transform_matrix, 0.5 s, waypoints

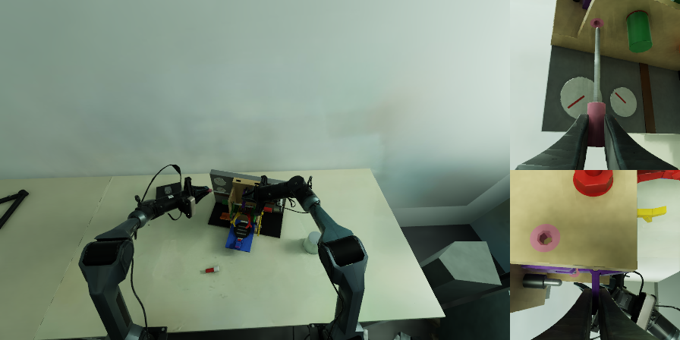R 433 -31 217, 21 80 -56, -97 22 -6, 5. L 493 137 185, 56 -78 -27, -33 9 -94, 14. Camera -54 -41 936, 66 -3 -75, -3 -100 1
right matrix: -0.071 -0.974 0.215 0.433 -0.554 0.218 0.803 -0.031 -0.829 -0.062 -0.555 0.217; gripper: 0.005
left matrix: -0.761 -0.333 0.556 0.493 -0.613 0.092 -0.784 0.137 0.210 -0.938 -0.274 0.185; gripper: 0.014

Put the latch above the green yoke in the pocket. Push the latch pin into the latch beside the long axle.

right matrix: -0.093 -0.975 0.200 0.434 -0.544 0.218 0.810 -0.030 -0.834 -0.033 -0.551 0.209; gripper: 0.000
left gripper: 0.000
